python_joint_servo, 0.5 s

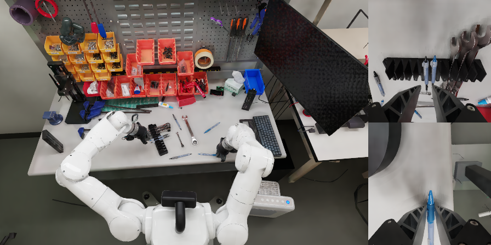R joints 50 -78 -94 -95 -91 13 -45, 428 -189 12, 1 26 -97, -100 2 0, 11. L joints -50 -41 64 -89 102 -24 49, 490 213 92, 22 -43 -88, 89 46 -1, 16. Camera -103 -26 1216, 53 3 -85, 6 -100 0
right.servo_j([0.876, -1.369, -1.635, -1.650, -1.580, 0.218, -0.782])
right.gripper.move(0.011)
left.servo_j([-0.869, -0.709, 1.116, -1.552, 1.775, -0.419, 0.847])
left.gripper.move(0.016)

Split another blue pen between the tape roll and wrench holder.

right.servo_j([0.932, -1.370, -1.634, -1.653, -1.570, 0.207, -0.836])
right.gripper.move(0.000)
left.servo_j([-0.856, -0.743, 1.098, -1.532, 1.791, -0.385, 0.871])
left.gripper.move(0.028)
